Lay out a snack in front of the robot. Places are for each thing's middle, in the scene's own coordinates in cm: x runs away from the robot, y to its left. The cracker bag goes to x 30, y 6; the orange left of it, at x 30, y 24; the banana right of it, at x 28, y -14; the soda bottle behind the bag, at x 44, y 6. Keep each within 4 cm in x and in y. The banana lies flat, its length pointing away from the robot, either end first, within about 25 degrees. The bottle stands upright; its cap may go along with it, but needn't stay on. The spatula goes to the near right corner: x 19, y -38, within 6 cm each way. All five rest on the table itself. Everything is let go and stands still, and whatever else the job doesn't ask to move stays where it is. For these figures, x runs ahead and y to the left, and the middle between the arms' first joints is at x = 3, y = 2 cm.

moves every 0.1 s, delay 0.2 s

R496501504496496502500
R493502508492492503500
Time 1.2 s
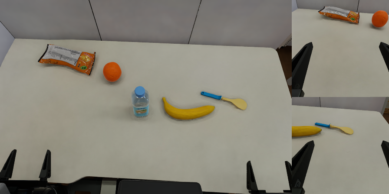C565 R584638265501498600600494499098 L419637273501499600600493499098

R486502513487488503500
R480499516485485503500
R476497519484487501500
R466495520485484499500
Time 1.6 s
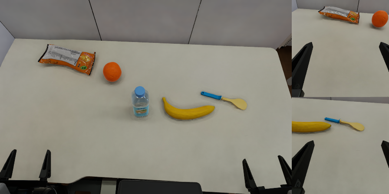C565 R579638270486514598599501514098 L419637273501499600600493499098

R473494521486493498500
R470494520488494497500
R460494516491489496500
R466494517492495497500
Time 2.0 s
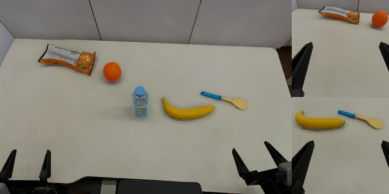C565 R569636277474529592596504526098 L419637273501499600600493499098

R467494515494497497500
R465494514495497496500
R464496513495497497500
R464496513496499497500
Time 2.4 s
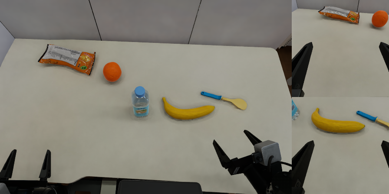C565 R554633284470539587595504531098 L419637273501499600600493499098

R465497512497500497500
R464498511497499497500
R464499510497500497500
R464500509498501497500
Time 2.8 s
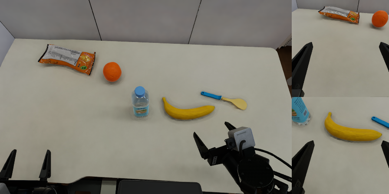C565 R540631289471544585595503531098 L419637273501499600600493499098

R463501509498501497500
R464501509498502497500
R464502508499502498500
R463503508500502498500
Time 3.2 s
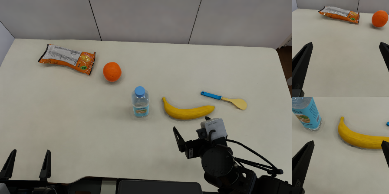C565 R527631293474547584596502529098 L419637273501499600600493499098

R465504507500502498500
R466504507500503498500
R473504506
R477504505500502499500
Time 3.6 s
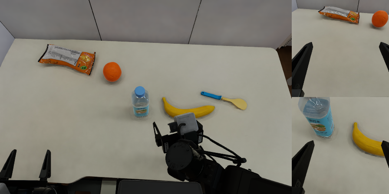C565 R513632295477547585597501526098 L419637273501499600600493499098

R483504505
R484502504500502500500
R487503504
R488503504501502499500
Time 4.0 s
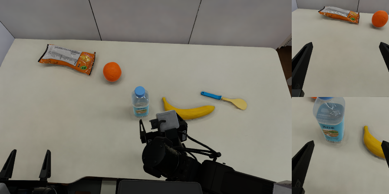C565 R506633297479548585597501524098 L419637273501499600600493499098

R493502503
R493503502
R494502503
R495502503
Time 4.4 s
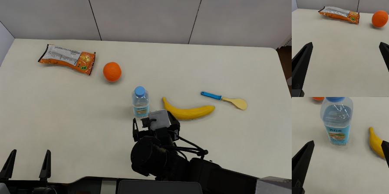C565 R503633298480547586597501523098 L419637273501499600600493499098

R496502502500502499500
R495502502
R494502503
R495503503500502500500
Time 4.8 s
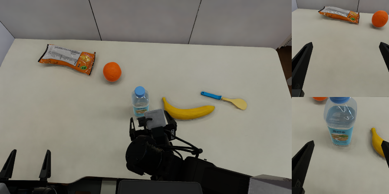C565 R500634298481547586598501522098 L419637273501499600600493499098

R498502502
R499501502
hold
hold
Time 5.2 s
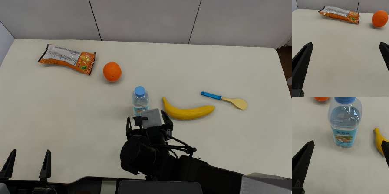C565 R499634299481547586598501521098 L419637273501499600600493499098

R501501501
R501501501
hold
hold
hold
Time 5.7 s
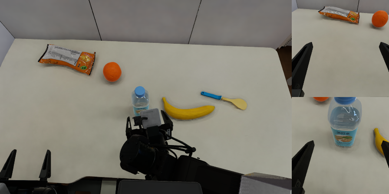C565 R499634299482547586598501520098 L419637273501499600600493499098

R498505508
R495510515
R494514519
R495515520500500499500
R496512517
R498510515
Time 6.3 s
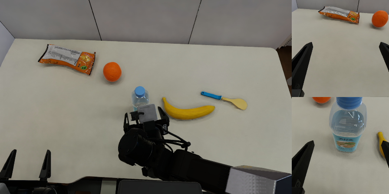C565 R496638306481547586598501521098 L419637273501499600600493499098

R498508513
R498507512
R498507511
R498505511
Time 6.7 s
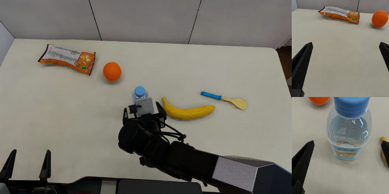C565 R496641310482547586598500521098 L419637273501499600600493499098

R499503508
R499502506
R498502506
R498502505
